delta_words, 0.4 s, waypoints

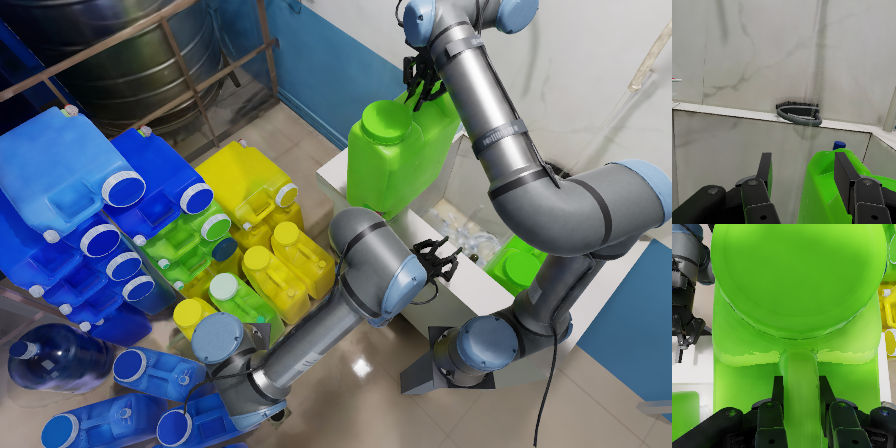R 180 669 678, -30 91 -27, -68 0 73, 23. L 323 984 447, 78 0 63, 62 -15 -77, 45. Camera 1082, -1 89 47, 100 1 0

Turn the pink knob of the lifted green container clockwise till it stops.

R left 41 down 34 away 29 tipaway 0 close 23 L down 1 near 3 tipnear 35 tipright 28 open 1
